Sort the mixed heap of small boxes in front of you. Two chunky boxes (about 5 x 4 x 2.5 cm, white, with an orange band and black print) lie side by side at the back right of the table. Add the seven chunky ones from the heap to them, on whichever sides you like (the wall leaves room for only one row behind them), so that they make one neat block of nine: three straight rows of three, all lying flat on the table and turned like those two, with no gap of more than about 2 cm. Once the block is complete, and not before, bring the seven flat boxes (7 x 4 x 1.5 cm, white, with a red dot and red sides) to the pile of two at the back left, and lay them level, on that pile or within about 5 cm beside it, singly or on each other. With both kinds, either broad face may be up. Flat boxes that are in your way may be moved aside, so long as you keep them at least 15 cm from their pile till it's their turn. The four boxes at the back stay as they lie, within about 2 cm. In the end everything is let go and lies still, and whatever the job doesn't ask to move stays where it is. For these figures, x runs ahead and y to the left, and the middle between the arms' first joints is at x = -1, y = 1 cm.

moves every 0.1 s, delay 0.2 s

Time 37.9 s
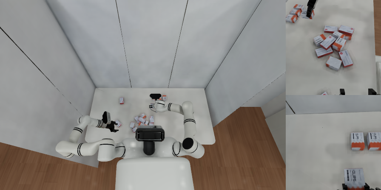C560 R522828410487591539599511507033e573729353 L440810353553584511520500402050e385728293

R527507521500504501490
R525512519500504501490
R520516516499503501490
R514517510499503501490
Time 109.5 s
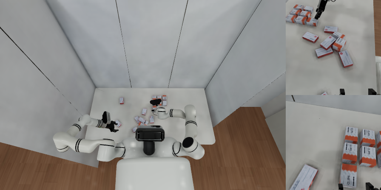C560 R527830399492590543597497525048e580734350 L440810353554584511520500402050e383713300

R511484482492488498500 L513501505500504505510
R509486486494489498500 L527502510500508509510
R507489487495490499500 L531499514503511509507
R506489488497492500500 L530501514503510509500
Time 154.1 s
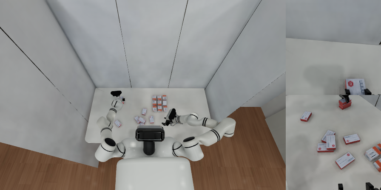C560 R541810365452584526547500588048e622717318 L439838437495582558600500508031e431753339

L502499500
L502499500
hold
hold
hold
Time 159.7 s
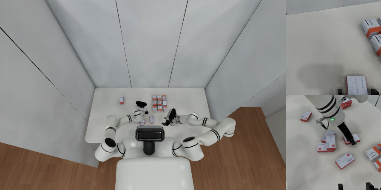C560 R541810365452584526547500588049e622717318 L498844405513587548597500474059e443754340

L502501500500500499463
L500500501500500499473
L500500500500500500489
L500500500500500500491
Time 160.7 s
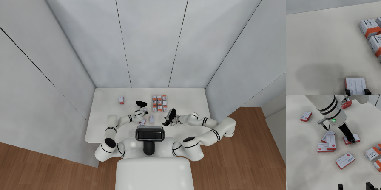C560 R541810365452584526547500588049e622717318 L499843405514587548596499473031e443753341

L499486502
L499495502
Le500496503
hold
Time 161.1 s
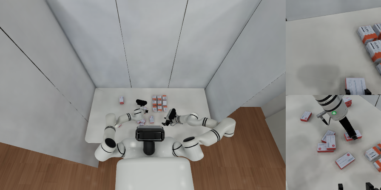C560 R541810365452584526547500588049e622717318 L499838405514587548596499474031e441751343

hold
hold
hold
hold
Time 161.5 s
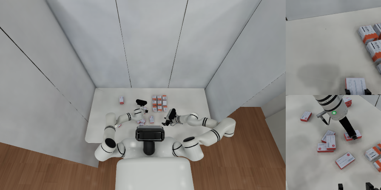C560 R541810365452584526547500588049e622717318 L498837405514587548596499474031e439749344

L488493506501498500490
L476486512500496500490
L467484515500494501490
L478490509500496500490
L479493508500496500490
L473493512499495500490
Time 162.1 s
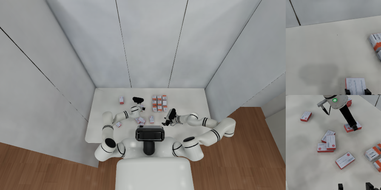C560 R541810365452584526547500588049e622717318 L490832410511586549598500479031e435747345

L466491516500494500490
L477494510500496500490
L478497509500496500490
L473498513500495500490
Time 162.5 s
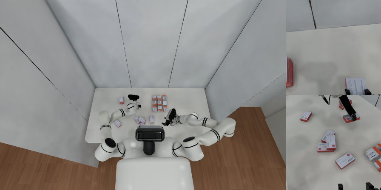C560 R541810365452584526547500588049e622717318 L479829415508586550599500485031e430744345

L464498517500494500490
L478499510499497500490
L478500510499497500490
L474500513500496499490e494500497
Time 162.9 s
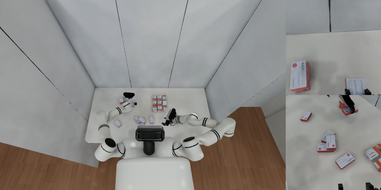C560 R541810365452584526547500588049e622717318 L469829421504587550600500491031e427743345

L465499517501495500490e493500497
L478501509500497500490
L479500510500496499490
L474499513500495499490
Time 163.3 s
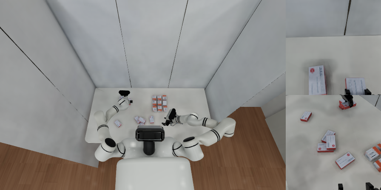C560 R541810365452584526547500588049e622717318 L458829426502587550600501495031e425742345

L466498516500494500490
L480498511500496500490
L484500510500496499490
L485503510500497499490
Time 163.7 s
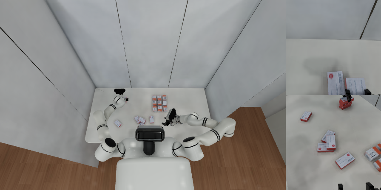C560 R541810365452584526547500588049e622717318 L448829432499587550600500502031e425741345

L484504509500496500490
L490503507500497500490
L493501506500498499490
L495501504
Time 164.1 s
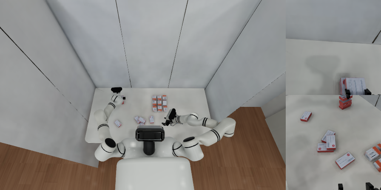C560 R541810365452584526547500588049e622717318 L441830435496587550600501506031e427740346

L499504502
L502506501
L503507500
L503504500
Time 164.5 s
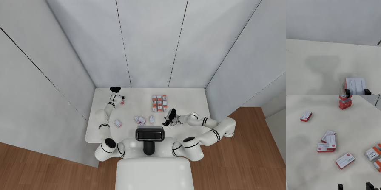C560 R541810365452584526547500588049e622717318 L439831436496587549600500508031e428741347

L503504500
L502505500
L502506500
L503503500
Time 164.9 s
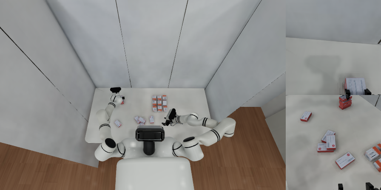C560 R541810365452584526547500588049e622717318 L439833436496587549600500508031e430741347

L503501500
L502500500
hold
hold
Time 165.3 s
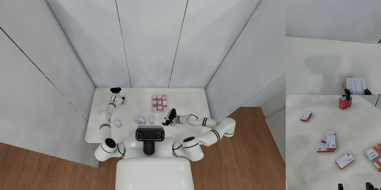C560 R541810365452584526547500588049e622717318 L439834436496587550600500508031e431742347

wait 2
L501500500500499500520
L501500500500499500520
L500501499500500501516
hold
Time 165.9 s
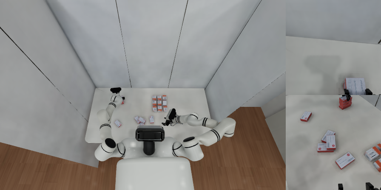C560 R541810365452584526547500588049e622717318 L440834437496587550600499508046e431742347

hold
hold
hold
hold
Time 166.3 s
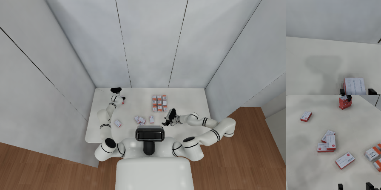C560 R541810365452584526547500588049e622717318 L440834437496587550600500508050e431742347

L500492500
L501484500
L498484495501497500509
L497490486500494500509
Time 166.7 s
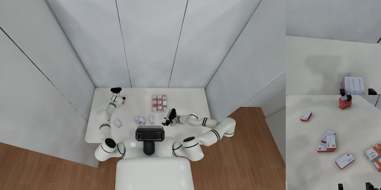C560 R541810365452584526547500588049e622717318 L441831436496587550600500508050e428741346

L497494479499494501506
L497492479500493501500
L498495473500491501500
L498498467500490501500
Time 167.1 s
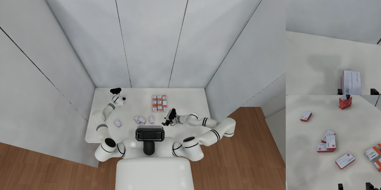C560 R541810365452584526547500588049e622717318 L441827429492587549598499518058e422741344

L499500467500491501500
L498500467500492502500
L499500465500492501500
L500500466499493501500
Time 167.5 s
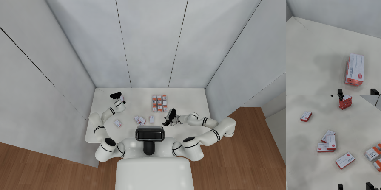C560 R541810365452584526547500588049e622717318 L441827416485587548595499532058e417743340

L500500466499493501500
L502500465500492500500
L502501465500492500500e499515487
L501502466500492500500
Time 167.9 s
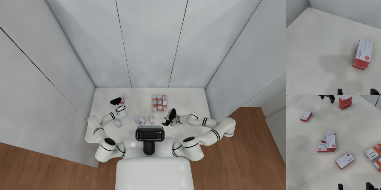C560 R541810365452584526547500588049e622717318 L441827401479587545590499543058e415747335

L502503465500491500500
L502504465499492500500
L503506466499492500500
L502507467500491500500
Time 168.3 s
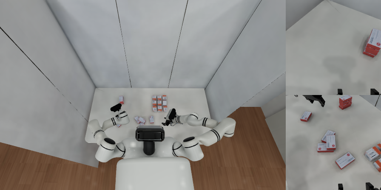C560 R541810365452584526547500588049e622717318 L441828387474587542584499554058e415752331

L503508469500492500500e505506497
L502505480500495500500e502498504
L501504486499497501500
L500504487500496501500
